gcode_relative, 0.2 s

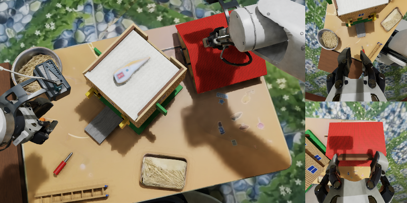R 510 -217 105, 34 4 -94, 13 -99 1, 98. L 349 190 202, 21 -37 -91, -88 -48 0, 25. Camera 164 8 949, 25 -4 -97, -14 -99 0

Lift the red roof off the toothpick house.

T1 G91 G1 X-0.9 Y0.7 Z-4.1 A0.0 B0.0 C0.0 S74.6
T2 G91 G1 X0.4 Y1.0 Z0.0 A0.2 B0.0 C0.1 S26.3
